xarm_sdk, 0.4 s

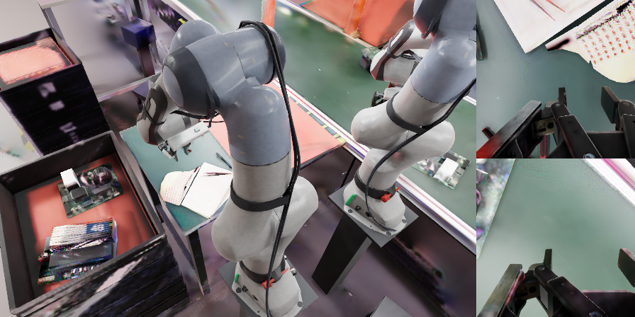R 190 -532 100, 1 1 -100, 78 63 1, 73. L 493 222 68, 0 -3 -100, -9 100 -3, 42. Camera -248 475 940, 53 -37 -76, -56 -83 0
right.set_servo_cartesian([190.4, -532.4, 100.5, 179.2, 0.0, 129.0])
right.set_gripper_position(708)
left.set_servo_cartesian([493.1, 221.6, 67.9, -178.2, -0.3, -174.8])
left.set_gripper_position(406)

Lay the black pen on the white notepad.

right.set_servo_cartesian([127.5, -563.4, 102.1, 179.8, -0.2, 119.2])
left.set_servo_cartesian([468.2, 165.9, 69.6, -179.8, 0.2, -173.0])
left.set_gripper_position(343)
